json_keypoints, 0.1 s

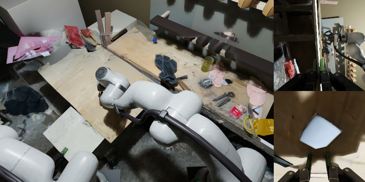R 563 178 17, 19 -16 -97, 60 80 -2, 28. L 195 501 -22, 85 -52 4, -3 3 100, 4. Camera -1 52 1046, 48 1 -88, -3 -100 -2
{"right": {"points": [540.6, 197.1, 132.8, 549.3, 158.6, 17.0, 577.7, 196.9, 16.3]}, "left": {"points": [93.4, 563.9, -27.1, 195.0, 501.3, -9.8, 195.7, 500.5, -33.7]}}

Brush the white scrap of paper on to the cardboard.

{"right": {"points": [534.4, 207.8, 124.2, 545.4, 168.7, 8.7, 574.7, 206.9, 8.6]}, "left": {"points": [102.8, 553.3, -23.1, 203.1, 488.5, -7.7, 203.8, 487.9, -27.7]}}
